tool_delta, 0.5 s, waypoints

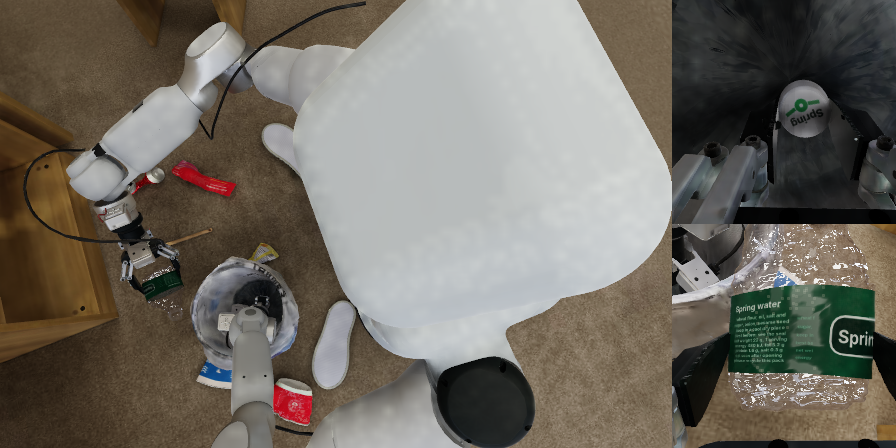R -423 872 11, 19 65 -74, -83 -29 -47, 84. L -229 1151 -49, -6 99 16, 12 -15 98, 33. Camera 1180, 0 98 18, 100 0 0

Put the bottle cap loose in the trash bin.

R499500500500499500483 L500501501500500500546
